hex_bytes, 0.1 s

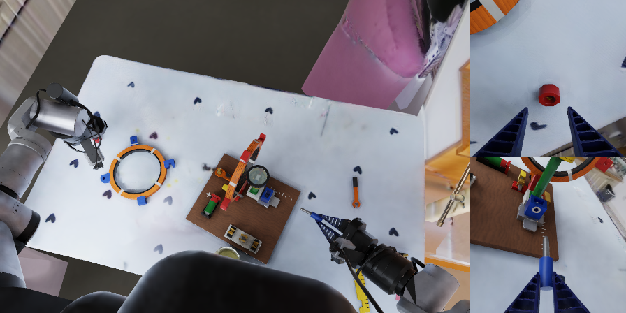R 230 827 146, -64 44 64, 42 -50 76, 15. L -448 874 417, -12 96 24, -89 0 -45, 46. Camera 915, 0 93 37, 100 0 0

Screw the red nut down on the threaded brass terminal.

800800800800800800FFF80A7FD8168008008008CD
